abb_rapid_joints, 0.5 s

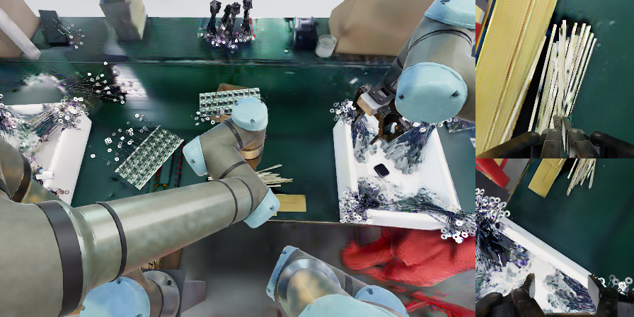R joints 64 -102 115 -104 -91 35, 412 -302 232, 0 -1 -100, 87 50 0, 64. L joints 39 -82 128 -137 -91 21, 369 -4 40, 0 0 -100, 95 32 0, 5. Camera 63 2 761, 44 3 -90, 3 -100 -2
T_ROB_R: MoveAbsJ [64.4,-101.7,114.9,-103.6,-90.8,35.2], vmax, fine, tool0;
T_ROB_R: g_MoveTo 64.1;
T_ROB_L: MoveAbsJ [38.6,-81.7,128.2,-136.7,-90.8,20.7], vmax, fine, tool0;
T_ROB_L: g_MoveTo 4.9;

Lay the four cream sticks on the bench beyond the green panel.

T_ROB_R: g_MoveTo 64.5;
T_ROB_L: MoveAbsJ [39.2,-85.4,126.2,-131.1,-90.8,21.3], vmax, fine, tool0;
T_ROB_L: g_MoveTo 0.3;
